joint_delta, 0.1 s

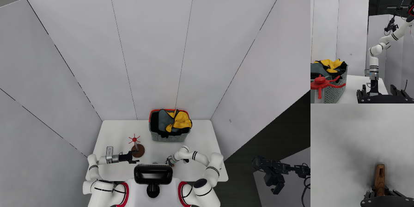R joints 39 90 -143 -86 -110 -56 314, 254 -99 15, -3 33 -94, -99 -11 0, 24. L joints -14 -104 70 41 74 110 -66, 265 133 225, 13 -99 -4, -99 -13 4, 63. Camera -83 -23 1257, 65 2 -76, 0 -100 -2

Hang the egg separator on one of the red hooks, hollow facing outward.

R508467521442508469533476
